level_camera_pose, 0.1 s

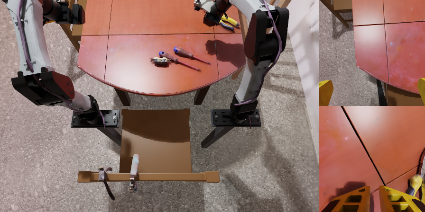R 208 750 691, -21 93 30, 45 -18 88, 10. L -340 565 538, 2 89 46, 100 0 -3, 94. Camera 866, -2 94 34, 100 2 0
R552687423479593530545482588010 L415641384502589546600500497094

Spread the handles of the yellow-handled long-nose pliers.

R572694430489598515551493586006
